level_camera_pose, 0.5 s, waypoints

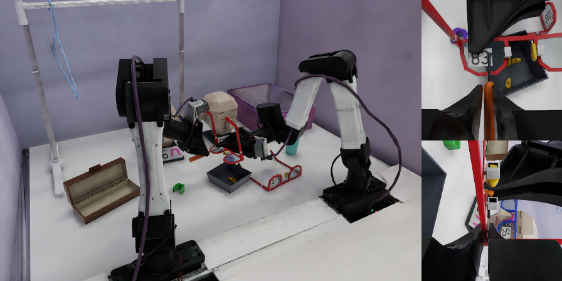R 38 514 868, -89 15 -43, -21 -97 9, 4. L -14 505 837, 85 43 30, 41 -17 -90, 12. Camera 610, 0 49 87, 100 -1 0
R510628467411515457479403509004 L497626459585543530541483410012

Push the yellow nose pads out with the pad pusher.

R511629467408518464475404515000 L489620456585544529544471415000
